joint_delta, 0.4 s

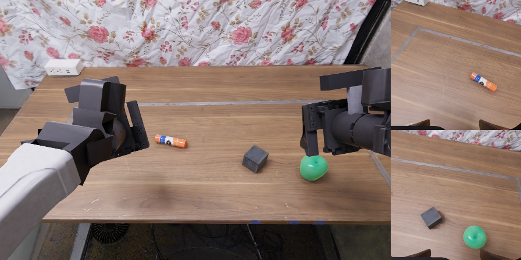R joints 1 77 72 -34 -4 -8, 371 -238 227, 77 8 -63, 15 -99 7, 73. L joints -13 82 70 -31 -19 -23, 385 200 203, 76 16 -63, 28 -96 9, 74. Camera 20 29 643, 68 1 -73, 0 -100 -1

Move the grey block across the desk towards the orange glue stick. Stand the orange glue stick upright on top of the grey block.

R517592481535440394500 L416660565488325223495
